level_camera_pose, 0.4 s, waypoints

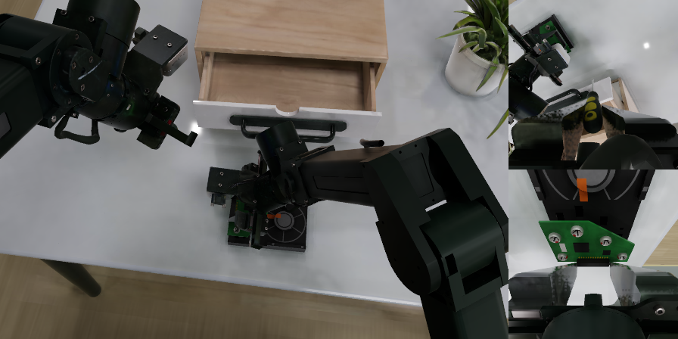R -26 751 292, -57 82 6, -10 0 -99, 42. L -121 499 315, 22 92 34, -84 0 54, 19. Camera 817, 1 90 44, 100 -1 0
R493688323443582506490500401042 L470625329522592534416500554019

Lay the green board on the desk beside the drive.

R501685322443582506490500401020 L476622335529584545416500554014
